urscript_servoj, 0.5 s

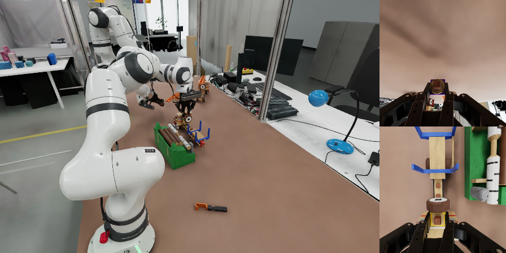R joints 87 48 -45 -80 34 113 121, 411 60 139, 0 -2 -100, -99 -13 0, 31. L joints -42 -3 0 -165 83 134 24, 330 415 73, 55 44 -71, -63 78 -1, 31. Camera 53 -936 716, 30 79 -53, 93 -36 0
servoj([1.5158, 0.8334, -0.7855, -1.3966, 0.5848, 1.9805, 2.1178]) # right
rq_move(163) # right
servoj([-0.7344, -0.0474, -0.0030, -2.8840, 1.4432, 2.3416, 0.4200]) # left
rq_move(164) # left

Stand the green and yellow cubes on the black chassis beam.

servoj([1.5200, 0.8327, -0.7858, -1.4074, 0.5874, 2.0099, 2.1175]) # right
rq_move(255) # right
rq_move(255) # left
